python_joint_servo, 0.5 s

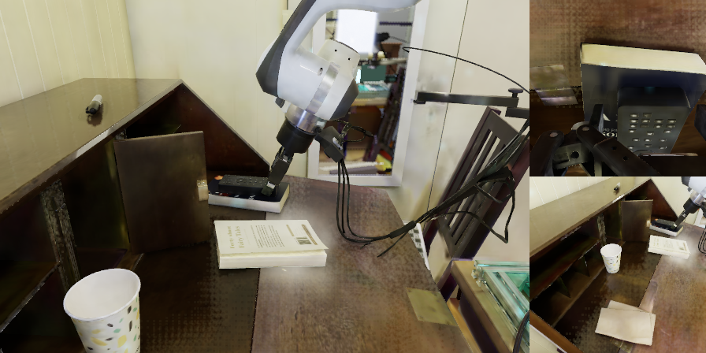R joints -18 26 -22 -120 66 155 -89, 497 -406 47, 43 -5 -90, 9 100 -1, 83. Camera 443 396 428, 7 -91 -41, -100 -8 0
arm.servo_j([-0.311, 0.456, -0.388, -2.099, 1.146, 2.712, -1.554])
arm.gripper.move(0.083)

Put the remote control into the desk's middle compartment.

arm.servo_j([-0.310, 0.452, -0.392, -2.100, 1.137, 2.706, -1.543])
arm.gripper.move(0.029)
